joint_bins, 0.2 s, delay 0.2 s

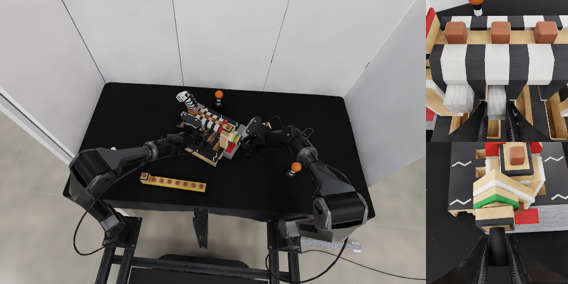R joints 9 79 -49 43 45 -74, 288 -147 143, 32 55 -77, 85 -52 -1, 17. L joints -46 96 -54 -99 -14 90, 354 29 110, 68 -36 -64, -47 -88 -1, 15. Camera -158 -24 922, 50 0 -87, 3 -100 2

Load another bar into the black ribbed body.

128 128 128 128 128 128 0 128 129 127 128 128 128 0
